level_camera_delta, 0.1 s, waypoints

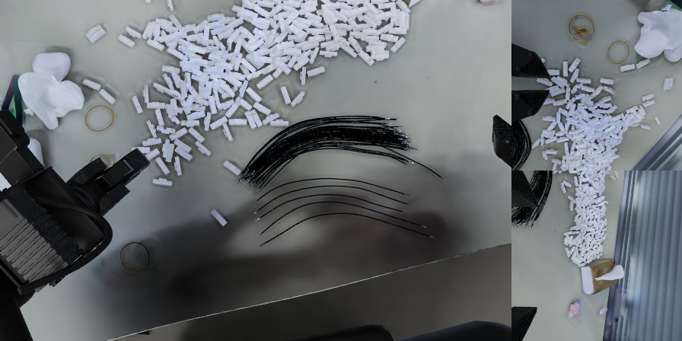R 329 630 277, -31 58 75, 92 -2 40, 108. L -164 736 225, 21 81 55, 72 -51 47, 16. Camera 842, 0 96 28, 100 0 0

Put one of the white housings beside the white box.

L559524516468499504499
